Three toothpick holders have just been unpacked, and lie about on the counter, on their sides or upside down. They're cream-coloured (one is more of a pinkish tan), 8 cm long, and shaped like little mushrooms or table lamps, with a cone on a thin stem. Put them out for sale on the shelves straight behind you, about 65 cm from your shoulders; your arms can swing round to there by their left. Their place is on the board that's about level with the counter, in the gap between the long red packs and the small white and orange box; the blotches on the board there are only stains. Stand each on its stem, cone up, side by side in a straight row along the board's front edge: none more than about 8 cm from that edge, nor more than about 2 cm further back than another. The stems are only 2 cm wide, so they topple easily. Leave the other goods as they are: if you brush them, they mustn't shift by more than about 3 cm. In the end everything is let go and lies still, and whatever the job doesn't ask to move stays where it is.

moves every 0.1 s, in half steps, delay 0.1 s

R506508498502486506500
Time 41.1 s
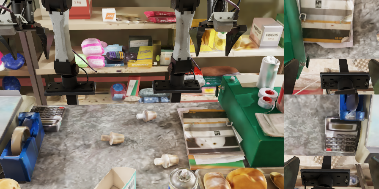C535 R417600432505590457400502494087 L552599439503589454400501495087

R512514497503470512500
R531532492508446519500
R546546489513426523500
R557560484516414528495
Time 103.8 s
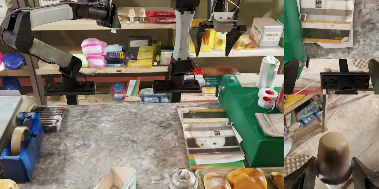C535 R470621560558534574580493441043 L552599439504589454400501495087

R463448692564460477490
R463448687563464480490
R465452683561470484490
R465450681561472487490
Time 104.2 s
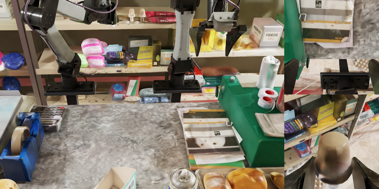C535 R465626588542520589591495458044 L552599439504589454400501495087

R474444682559476488490
R481432687561480487490
R486434684559482488490
R488450678553484489490
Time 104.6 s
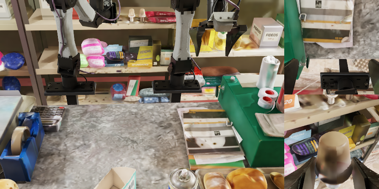C535 R463631616533508594595496468044 L552599439504589454400501495087

R491468669548486493490
R495486664543488493490
R501502650537490495490
R503518639531492496490
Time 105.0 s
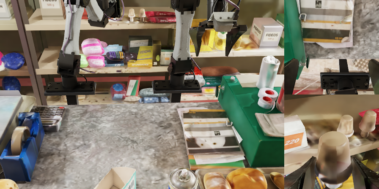C535 R466631644529493596596497471044 L552599439504589454400501495087

R504528622524492496490
R501534612521492498490
R495542591516492499490
R491556578512492500490
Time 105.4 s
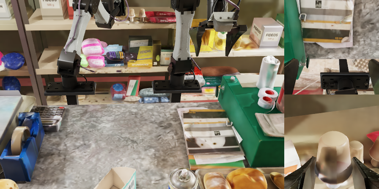C535 R471634664528482594596497471044 L552599439504589454400501495087

R484570556506492501490
R481578544504492502490
R477574527502492503490
R475562521502492503490
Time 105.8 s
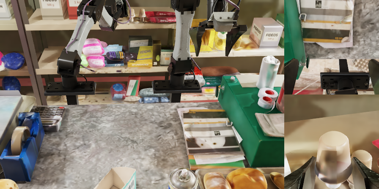C535 R473639672528479594596497471044 L552599439504589454400501495087

R473546513504492502490
R473534510504492502490
R472530509504492502490
R471532507504492502490
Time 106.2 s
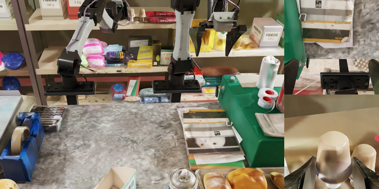C535 R474642673528479594596497471044 L552599439504589454400501495087

R471532507504492502490
R472532509504492502490
R474526508504494502490
R481510503506494501490
R491490501510498501490
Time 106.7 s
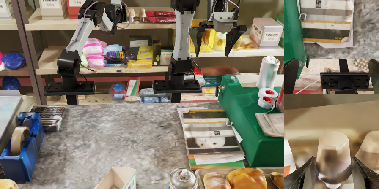C535 R471648674526482595596497473044 L552599439504589454400501495087

R499476498512500500490
R503482498507500500490
R503492498
R504500499
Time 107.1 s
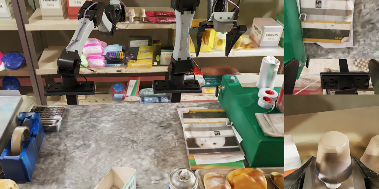C535 R469646675524478594597499475044 L552599439504589454400501495087

R504502499
R504502499
R504502499
hold
R502506499
R500512500
R500514500
R499518498
R500522500
R499526498
R502526499
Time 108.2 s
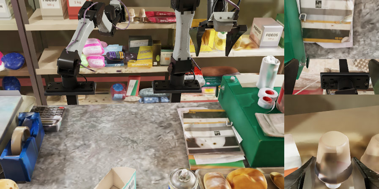C535 R469647674524478594597499475044 L552599439504589454400501495087

R500500500
R500500500
hold
hold
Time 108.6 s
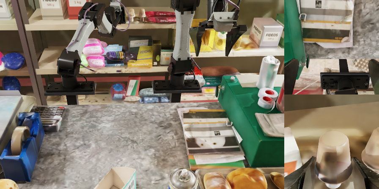C535 R469649674524479595597499475044 L552599439504589454400501495087

R500500500
R500504500
R500508500
R502512499
R502516499
R502520499
R500518500
R500516500
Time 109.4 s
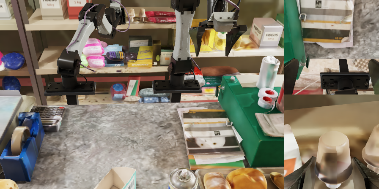C535 R469650674524479595597499475044 L552599439504589454400501495087

R500512500
R500512500
R502512499
R502512499
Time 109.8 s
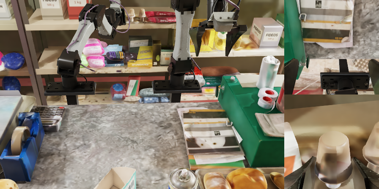C535 R469651675524478594597499475044 L552599439504589454400501495087

R500512500
R500512500
R499512498
R499512498
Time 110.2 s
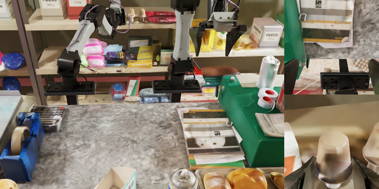C535 R469651675524477594597499475044 L552599439504589454400501495087

R499512498
R500512500
R502512499
R500512500
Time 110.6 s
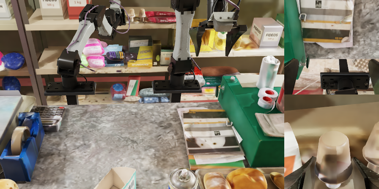C535 R469651674524477594597499475044 L552599439504589454400501495087

R500512500
R500512500
R500510500
R500512500
R500510500
R502510499
R502510499
R500510500
R500510500
R500510500
R500510500
R500510500
R500500500500500500490
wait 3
R500500500500500500514
R500500500500500500510
R500500500500500500508
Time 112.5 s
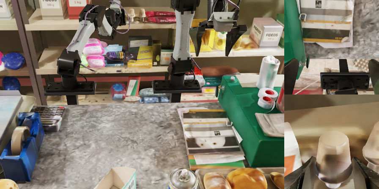C535 R469652674524477594597499475049 L552599439504589454400501495087

R500490500
R500480500
R500480500
R497472492508500497500
R496466483511500498500
R491464461511500498500
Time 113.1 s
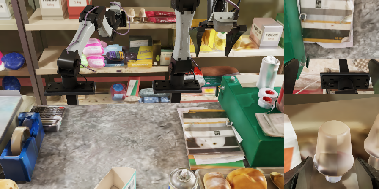C535 R469654674524478595597499475054 L552599439504589454400501495087

R485456438511502498500
R482452414498504501500
R481442398489508505500
R484408396480514506500
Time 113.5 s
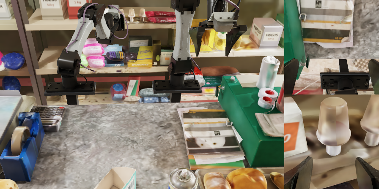C535 R466657664525484596597500475054 L552599439504589454400501495087

R487372401476520506500
R489346428489518502500
R486346449500514500500
R492412469500510500500
